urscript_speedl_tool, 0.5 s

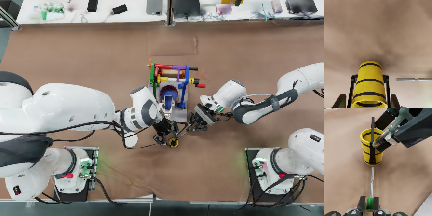R 131 894 183, -60 63 -49, -65 -3 76, 11. L 32 864 113, 42 76 -50, 75 1 66, 57. Camera 930, -3 94 33, 100 3 0

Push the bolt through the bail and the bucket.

speedl(in_tool([0.004, 0.000, 0.004, 0.00, 0.00, 0.00]), a=5) # right
rq_move(255) # right
speedl(in_tool([0.002, 0.001, -0.001, 0.00, 0.00, 0.00]), a=5) # left
rq_move(207) # left
